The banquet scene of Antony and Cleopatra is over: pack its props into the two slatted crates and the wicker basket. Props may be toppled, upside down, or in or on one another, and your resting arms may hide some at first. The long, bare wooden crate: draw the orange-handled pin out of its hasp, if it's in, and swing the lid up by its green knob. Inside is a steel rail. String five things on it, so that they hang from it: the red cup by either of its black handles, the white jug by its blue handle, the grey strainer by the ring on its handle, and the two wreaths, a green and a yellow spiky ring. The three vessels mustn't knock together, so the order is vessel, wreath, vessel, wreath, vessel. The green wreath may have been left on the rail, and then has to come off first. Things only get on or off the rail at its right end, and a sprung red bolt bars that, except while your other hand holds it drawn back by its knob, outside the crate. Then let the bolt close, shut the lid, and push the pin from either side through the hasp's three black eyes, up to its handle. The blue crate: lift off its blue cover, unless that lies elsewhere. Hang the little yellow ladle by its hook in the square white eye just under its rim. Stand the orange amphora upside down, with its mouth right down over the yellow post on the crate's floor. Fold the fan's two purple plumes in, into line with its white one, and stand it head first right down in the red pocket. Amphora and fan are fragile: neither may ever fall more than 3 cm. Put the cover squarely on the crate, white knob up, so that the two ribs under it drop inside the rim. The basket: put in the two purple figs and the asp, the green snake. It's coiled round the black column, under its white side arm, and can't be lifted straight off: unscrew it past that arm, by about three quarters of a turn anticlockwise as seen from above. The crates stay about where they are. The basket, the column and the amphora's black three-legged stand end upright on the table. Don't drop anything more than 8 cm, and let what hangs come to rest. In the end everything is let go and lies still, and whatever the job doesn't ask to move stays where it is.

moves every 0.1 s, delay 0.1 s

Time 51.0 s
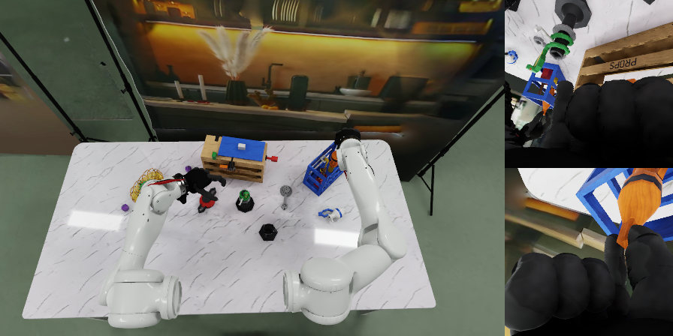C560 R595772433471594517448500415011e598726314 L468772381556575465533518593058e400755288

R500511500
R500512499
R500508499
R500503499
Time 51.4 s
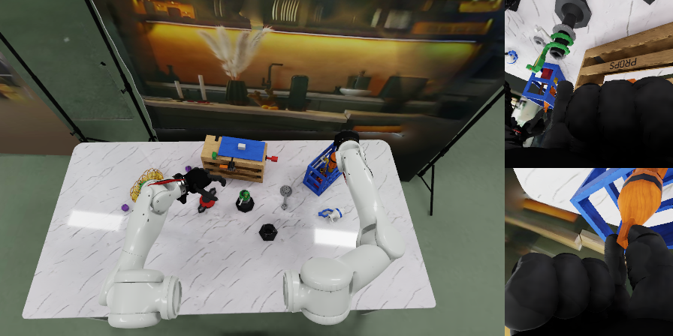C560 R595776433471594517448500415011e597727315 L468772381556575465533518593058e400755288

hold
hold
R500513500
R500526500
R500531498
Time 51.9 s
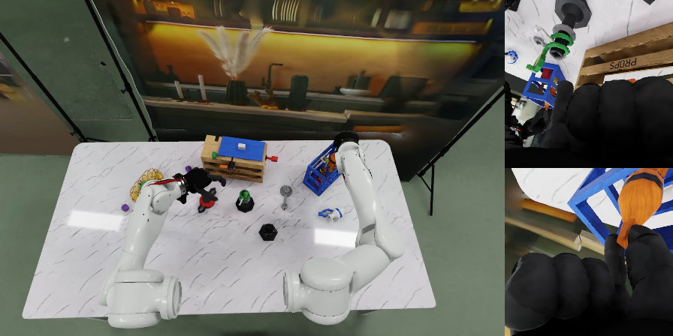C560 R595778433471594518448500415011e596728315 L468772381556575465533518593058e400755288

R500527498
R500515499
R500506499
R499505498499499500520
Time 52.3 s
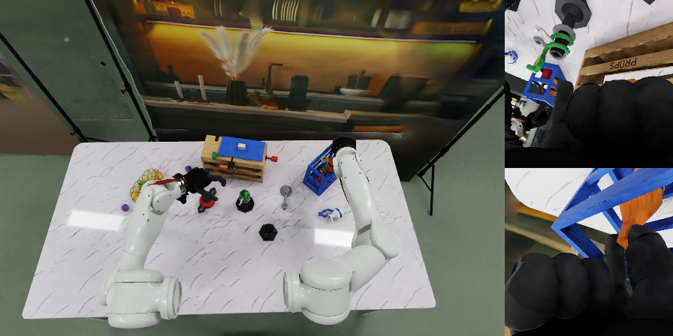C560 R595785433471594518448501415011e595730315 L468772381556575465533518593058e400755288

R499505498499499500520
R500505497499500500512
R500502499
hold
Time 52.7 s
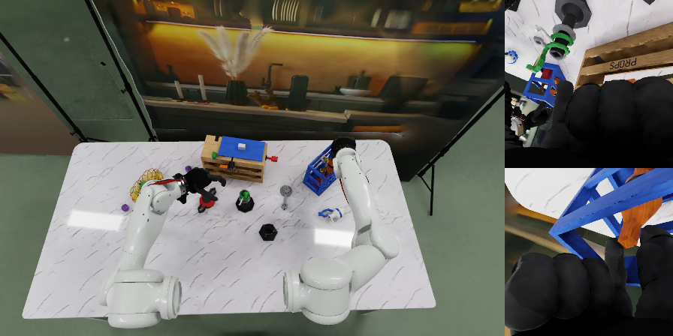C560 R595786433472594517448500415025e595730315 L468772381556575465533518593058e400755288

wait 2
R501487499
R502473498
R504462500
R505460501
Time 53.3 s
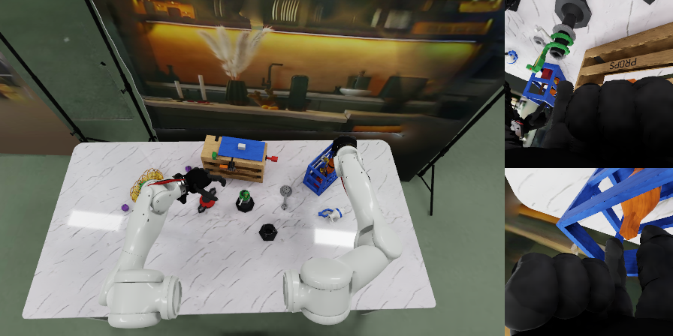C560 R595781432471594516448499415025e596729314 L468772381556575465533518593058e400755288

R504475501
R502489501
hold
hold
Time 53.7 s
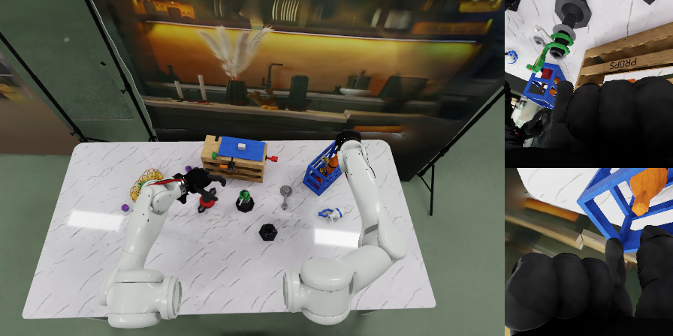C560 R596773432471594517448500414025e598726314 L468772381556575465533518593058e400755288

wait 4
R478497501499498498500
R454495503498495496500
R432494506499492495500
R429493505499492495500
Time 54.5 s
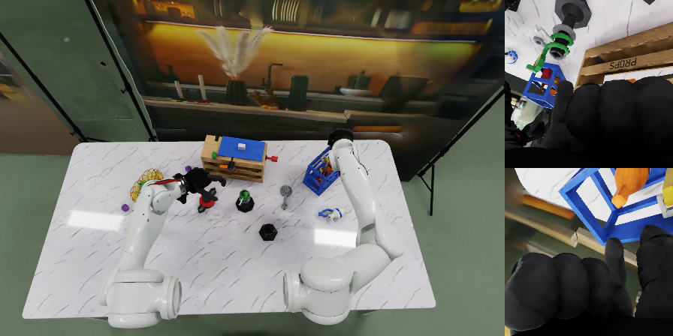C560 R586772432475596514451500413025e596727316 L468772381556575465533518593058e400755288

R427493504498492495500
R427492505498492495500
R427492505498491495500
R428492505499492495500
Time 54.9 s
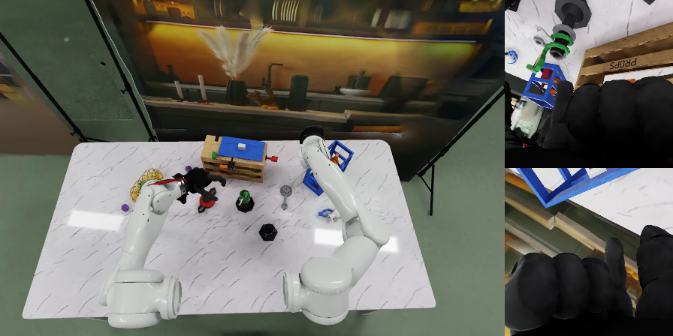C560 R555769433482598508461501408025e585729326 L468772381556575465533518593058e400755288

R428492505499492495505
R427493505498492494505
R429492505498492494500
R429492504498492494500
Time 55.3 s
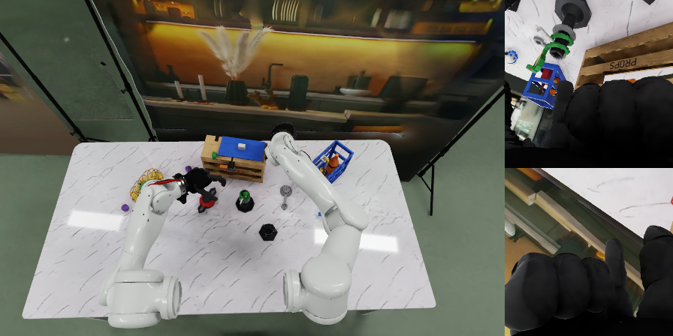C560 R527767434489599504471501404028e570728336 L468772381556575465533518593058e400755288

R431492504498493494500e448495521
R431492504499493494500e444492518
R433494503498493495500
R440494504498494495500
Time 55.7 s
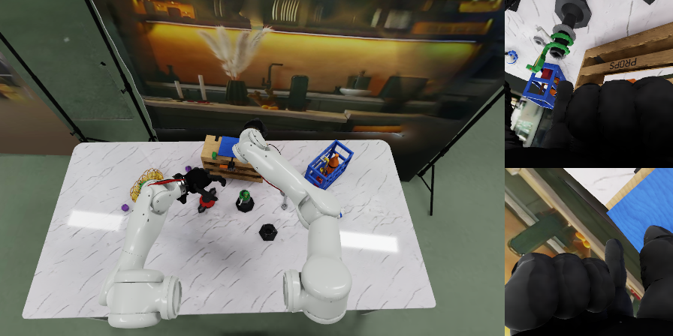C560 R499764435497600501480501402028e551725343 L468772381556575465533518593058e400755288

R466495503499497497500
R489497502
R502500502
hold
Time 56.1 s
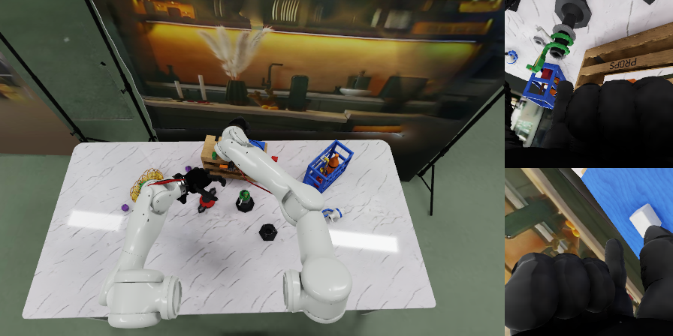C560 R491763436499600500482500402028e541722345 L468772381556575465533518593058e400755288

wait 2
R499513500501499499500
R498526500
R498532497
R499528498
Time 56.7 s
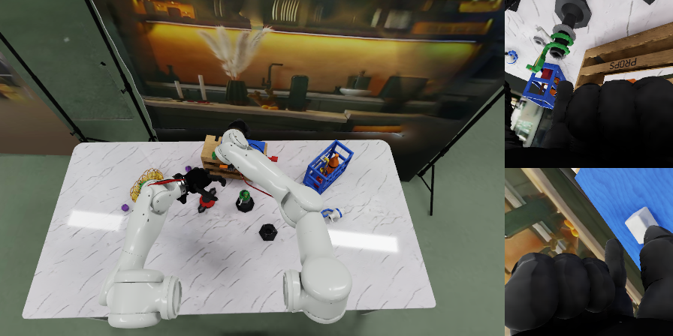C560 R491770436500600501483501401028e540724344 L468772381556575465533518593058e400755288

R499515499
R500506499
R499500499501499501469
R499500500501499501469
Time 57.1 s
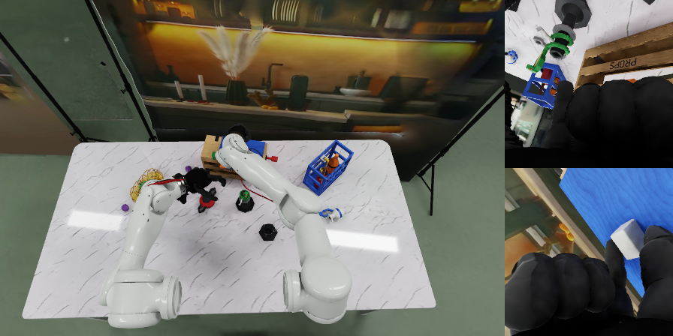C560 R490774436500600501484501401014e539726343 L468772381556575465533518593058e400755288

R501501500500500500489
R501501500500501500489
R501501500500500500489
R501492499
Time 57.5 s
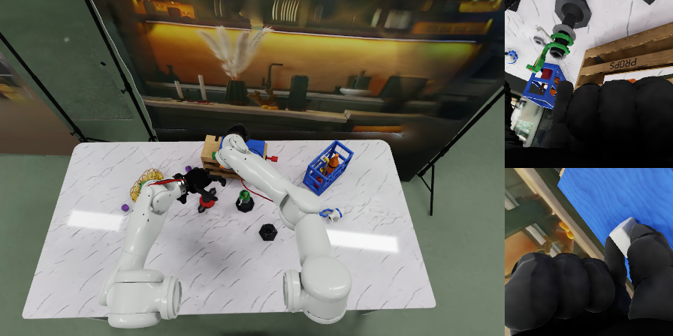C560 R490774436499600502484502401014e540726343 L468772381556575465533518593058e400755288

R501483499
R499475501
R498473502
R499483502
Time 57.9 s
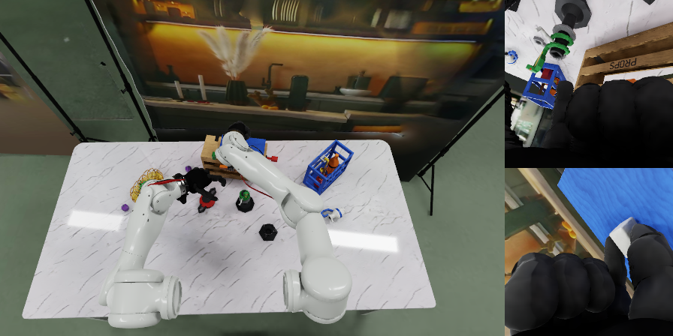C560 R491767435500600501484501401014e541724344 L468772381556575465533518593058e400755288

R499492502
R499497501
R499498500
R500498500
R499498500
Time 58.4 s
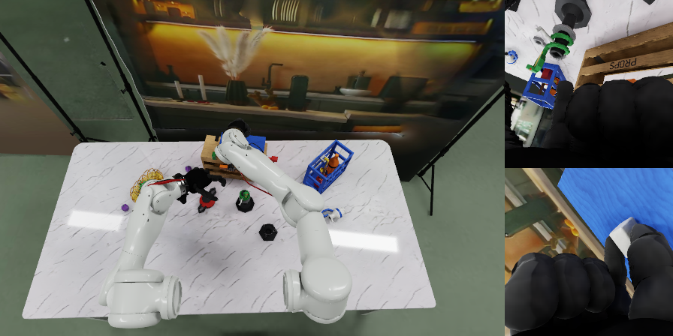C560 R490765435500600501484501401014e542723344 L468772381556575465533518593058e400755288

hold
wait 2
R521498497500495500490
R543498494500489500490
R564499493500486499490
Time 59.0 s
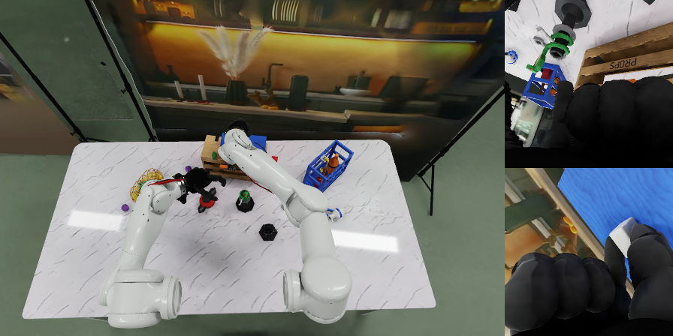C560 R498764435499600501492501400014e552724342 L468772381556575465533518593058e400755288

R567500491499484500490
R568498490500483500490
R570498490500483500490
R570498490500484499490
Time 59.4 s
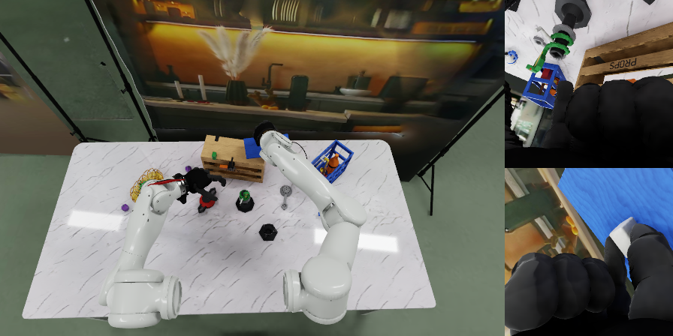C560 R524764431499600500518500402014e578724333 L468772381556575465533518593058e400755288

R572498490500484499490
R572499490500484499490
R573499490500485499490
R573500490499485499490
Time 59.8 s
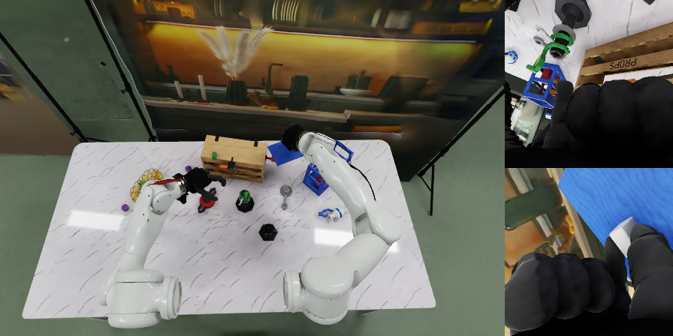C560 R547763428499600500540501408014e595719323 L468772381556575465533518593058e400755288

R573499491499485499490e518485482
R573499491499485500490
R572498491499486501490
R553506494499491500490
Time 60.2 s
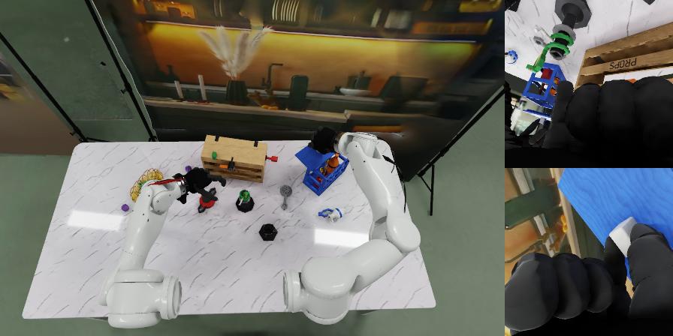C560 R575762425500600500562500421014e602713316 L468772381556575465533518593058e400755288

R534514496499495500490
R513512498
R503505499
hold
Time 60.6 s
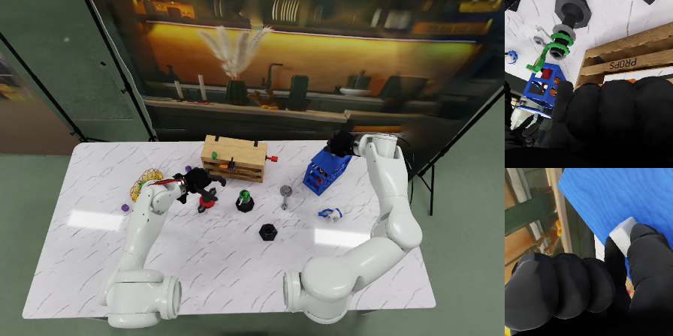C560 R587765423500600499567499426014e603711317 L468772381556575465533518593058e400755288

hold
hold
hold
R500507501501500498490
R500514502503500497490
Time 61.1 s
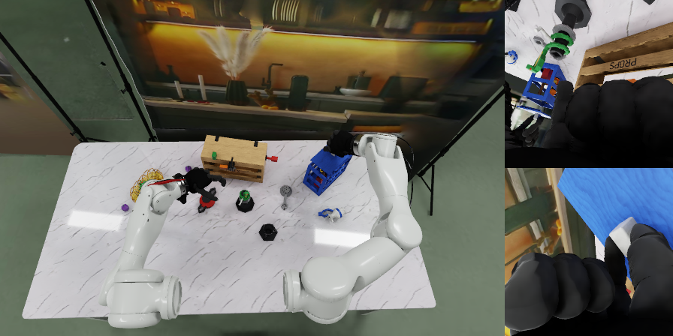C560 R587765424501600500567500426014e603711317 L468772381556575465533518593058e400755288

R500518501503499497490
R501519500502499497490
R500516500
R500514499
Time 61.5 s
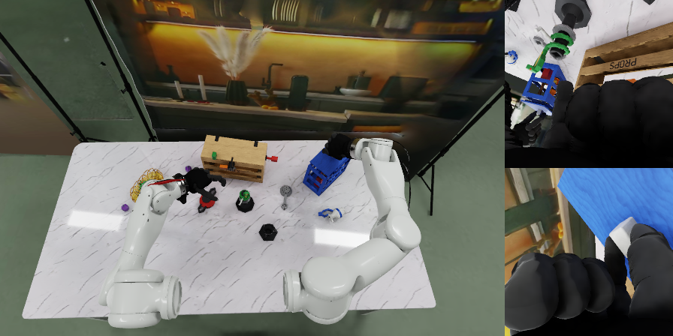C560 R587772425505600505568500426014e602713317 L468772381556575465533518593058e400755288

R498508497
R496505495
R497504496499500501490
R499504498497500503490
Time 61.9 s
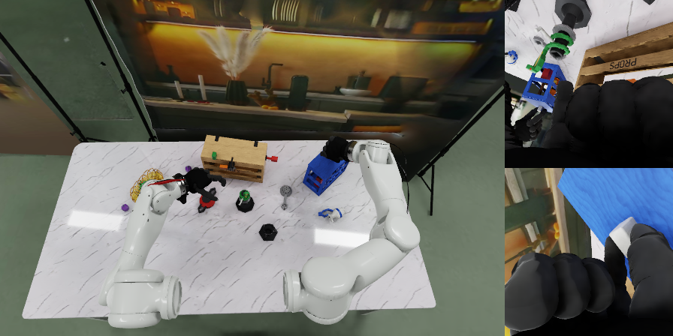C560 R586774424505600504568500426014e602713317 L468772381556575465533518593058e400755288

R501504500496500504490
R501505501496500504490
R501503501498500503490
hold
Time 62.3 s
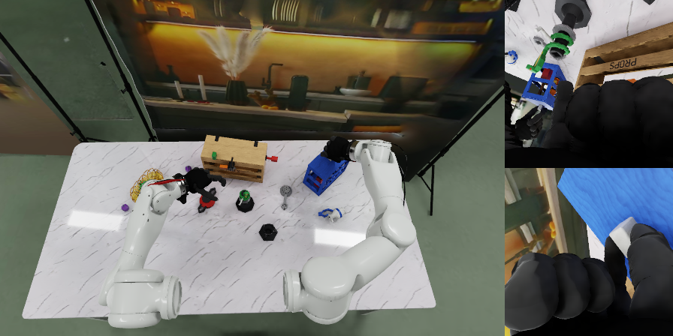C560 R586775424500600500568500426014e601714319 L468772381556575465533518593058e400755288

hold
hold
hold
R500501499500500500520 L500501507510499500500
R500501499500500499520 L500502514519497501500
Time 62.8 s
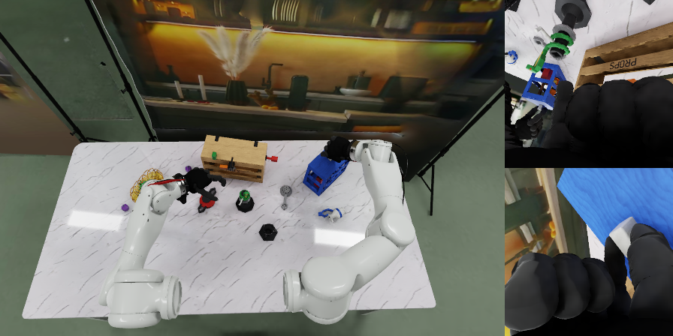C560 R586776424499600499568500426014e600714319 L467772383555578471532512594058e400756286

R500489500500500500513 L502503516522497500492
R501476500 L503503517524498499492
R487466505501507504500 L502504518525498499492
R471464509502512507500 L502505517525497500500
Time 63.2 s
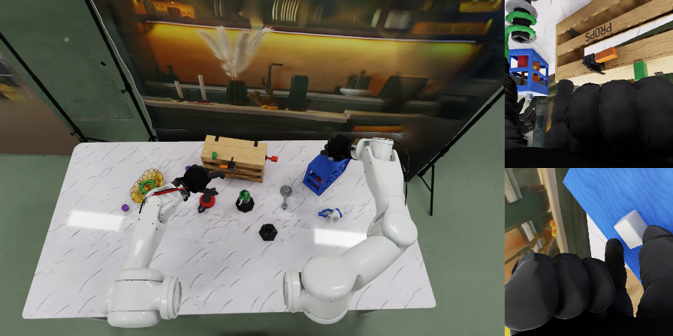C560 R585768425497600499564502423027e601714318 L467773391554584504528478593050e402758281

R453483511503516511493 L503506517525497500495
R445501512504520514493 L504506517524497499500
R440513510503521514493e495522494 L503507518524497500494
R438513510503521514500e490524499 L503507519525497500500
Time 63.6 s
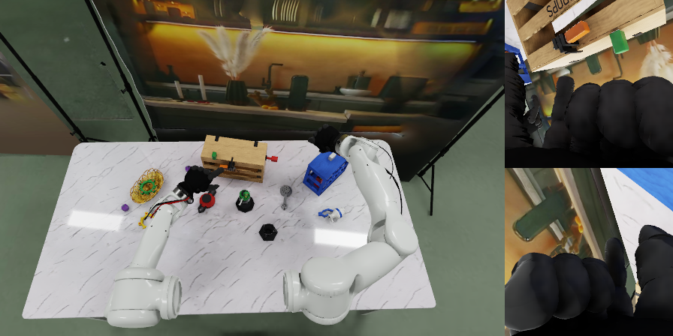C560 R565764431479597509537516408021e600720315 L467774399552577538525444579042e406759280

R438511510503521515493 L503506520525497500494
R437511510503520516495 L502507521525497500500
R437510510503520516494 L502506520523498500495
R437510511503521516500 L502506520521498501500
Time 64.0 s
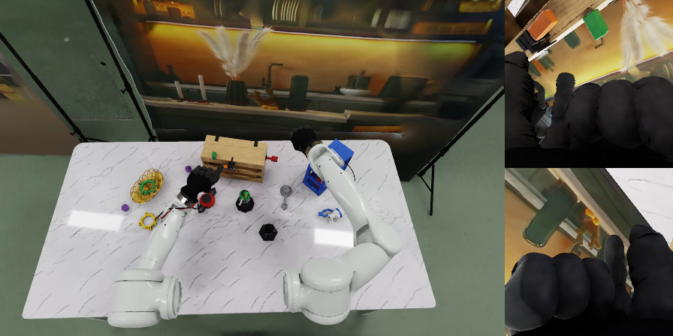C560 R545768435466591521506525403012e593729317 L467775406550560563523421557035e410760285

R437510512503521516500 L501504513511498500500
R436510512502521516500 L502502505
R443511510501519514492
R448510509502517512492
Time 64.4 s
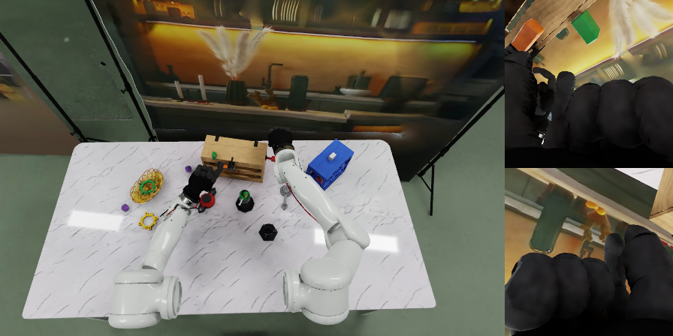C560 R521771441456581538469527409004e576741323 L467776410548551571523414546032e414761291

R471506505501510507500
R488503500499502503500
R503500500
R502500500
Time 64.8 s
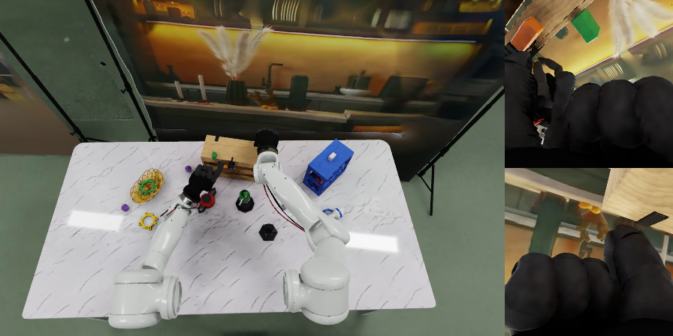C560 R511773442454577544457524413000e564744326 L468776410548551571522414546032e415761292

hold
hold
R501507500 L506510507
R501515499501500499500 L511520514
R501518498 L513521515
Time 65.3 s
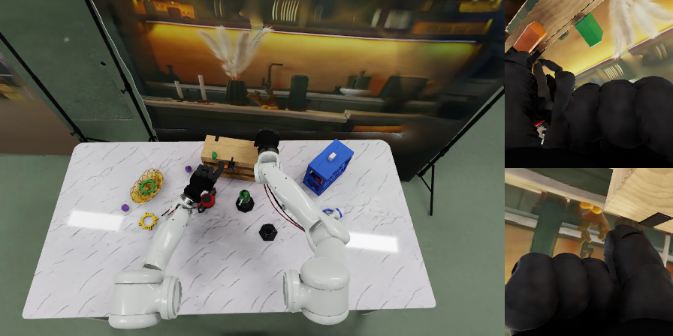C560 R512775443454577545457525414000e564745325 L470780412548551571522414546032e417760295

R499516498 L510518514
R498508499 L505510509
R498504499 L502503504
R498504498 L500499501501500500469
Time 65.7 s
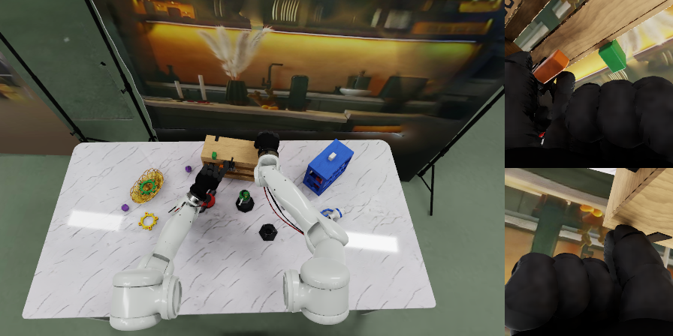C560 R512777443455577546457526414000e563746325 L472785415548551571522414547032e422759301

R498504498 L500500500501500500469
R499504498 L500501500500500500490
R499504498 L500501501500500501490
R499504498 L500501501500500501490
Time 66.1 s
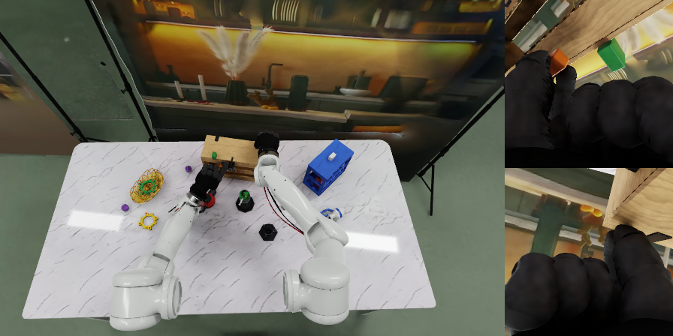C560 R512777443455577546457526414000e563746324 L472784415548550572522414546013e421759301

R499504498 L492501501
R499504498 L485501502
R499504498 L479501504
R499504498 L477501505
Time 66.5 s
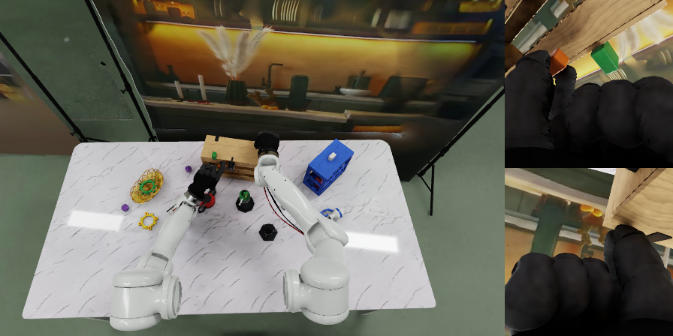C560 R512777443455576546457526414000e563746324 L469784416548550572522414546013e420759302

R499504498 L477500504
R499504498 L479500504
R499504498 L487499503
R499504498 L494499502
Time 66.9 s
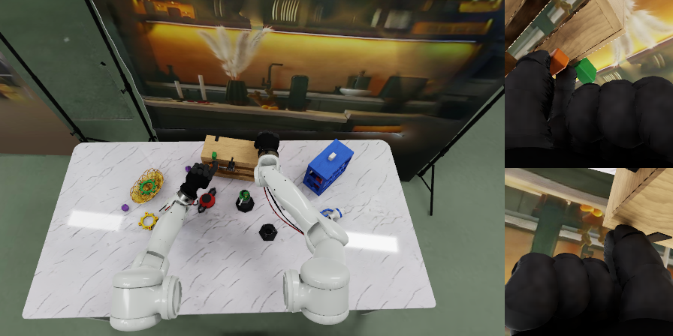C560 R512777443455576546457526414000e563746324 L462785417548551571523414546013e418758303

R499504498 L498498501
R499504498 L499498501
R499504498 L499498501
R499504498 L499498501
R499504498
R499504498
R499504498
R499504498
R499490498 L501486494497498500490
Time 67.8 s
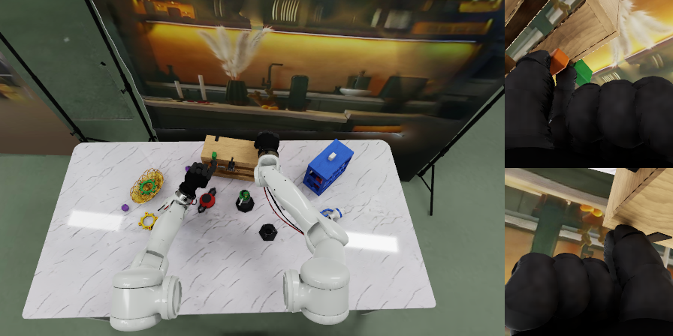C560 R512777443455576546457526414000e563746324 L461785417548551572522414546013e417758302

R499475498 L501473488494495500490
R518470487500496501500 L504455478492493500490
R537472476500492501500 L506445472489492501490
R556488465499491501500 L507441466487491500490
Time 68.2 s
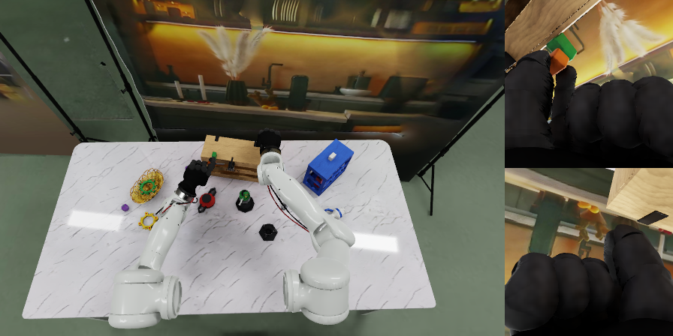C560 R515770438452577542461523411000e571744322 L461773413540560569518421558013e411760289

R558494461499490501500 L508444463485489500490
R560500459499489500514 L509480460481489500490
R560500460499488499508 L509510459479491499490
R560502460499487498511 L508541463478493498490
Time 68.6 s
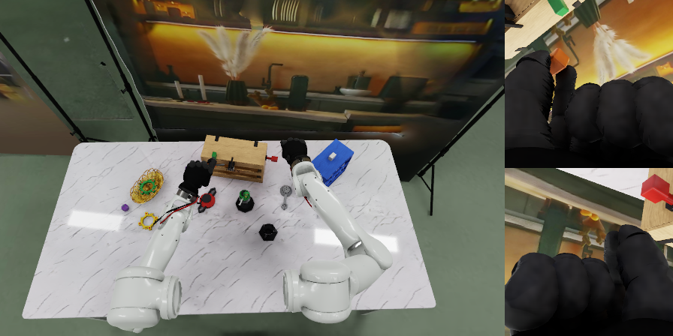C560 R540769421443577529478520404006e596736303 L463761398529579554506442581013e409760271

R560503460500486496507 L508551467480494497490
R561506459500485494515 L507559468478495498490
R560507459500484494512 L508558468477496498491
R561509460500483493521e519452477 L507557468476497498491
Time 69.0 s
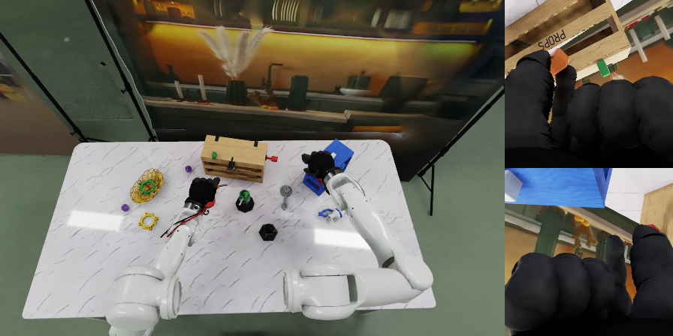C560 R562770405441579516502521402021e610719289 L466783386528591531498469595012e413761263

R562510460500483492517e513457485 L507557467475497498491
R560514460499483493517 L505555469477498499491
R559518461498483493511 L506555471478498499491
R553532467495487494514 L503550482486499499491
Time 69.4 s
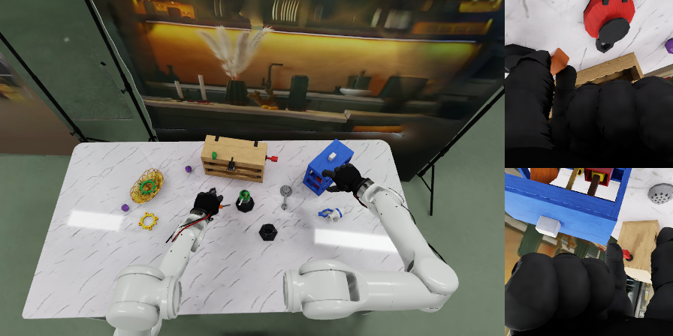C560 R584775389446584500531520407045e614709284 L467805373530596500493502600012e416761260

R546544473493490495511 L503543492494500499491
R532554482492493497509 L501531497
R525558491491497497500 L502520498
R516547497493499498500 L501508499
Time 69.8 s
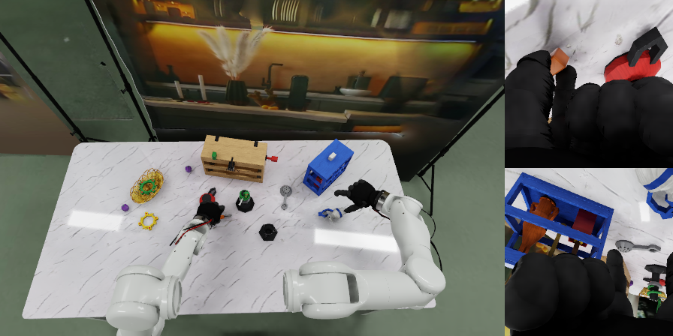C560 R600797378454587482544505410058e611719288 L468818371530595495494507600012e417762261

R512536500495499499500 L501503499
R506517502 L501502499500500500520
R501504504 L501502499500500500520
R500497503 L501502499500500500514
